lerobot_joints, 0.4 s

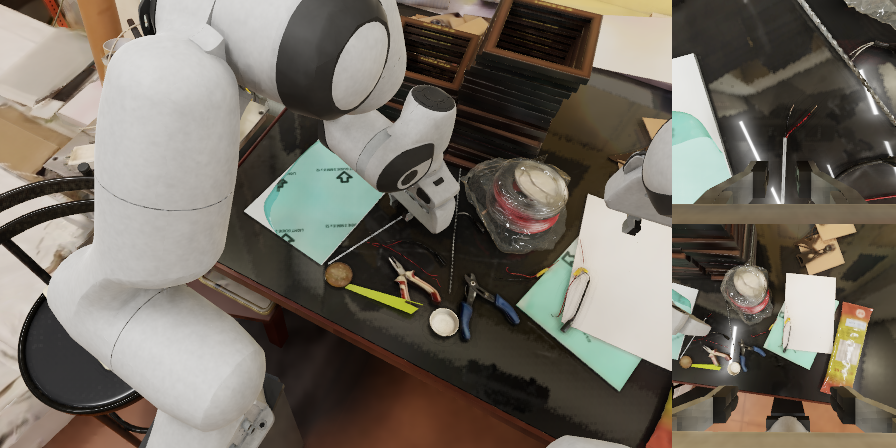R joints 0 -39 -1 -158 1 120 45, 333 -258 318, 1 2 -100, -1 -100 -2, 78. L joints -14 28 -6 -135 10 158 48, 454 89 33, -6 4 -100, -52 -85 0, 23. Camera -98 22 833, 50 19 -85, 35 -94 0
{"right_j1.pos": 0.2, "right_j2.pos": -38.5, "right_j3.pos": -0.5, "right_j4.pos": -158.1, "right_j5.pos": 1.0, "right_j6.pos": 120.3, "right_j7.pos": 45.1, "right_grip.pos": 99, "left_j1.pos": -13.5, "left_j2.pos": 27.6, "left_j3.pos": -5.9, "left_j4.pos": -135.1, "left_j5.pos": 10.1, "left_j6.pos": 157.9, "left_j7.pos": 48.2, "left_grip.pos": 29}

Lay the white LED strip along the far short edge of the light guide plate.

{"right_j1.pos": 0.2, "right_j2.pos": -38.5, "right_j3.pos": -0.5, "right_j4.pos": -158.1, "right_j5.pos": 1.0, "right_j6.pos": 120.3, "right_j7.pos": 45.1, "right_grip.pos": 99, "left_j1.pos": -13.5, "left_j2.pos": 28.3, "left_j3.pos": -5.9, "left_j4.pos": -134.6, "left_j5.pos": 10.1, "left_j6.pos": 158.2, "left_j7.pos": 48.5, "left_grip.pos": 30}
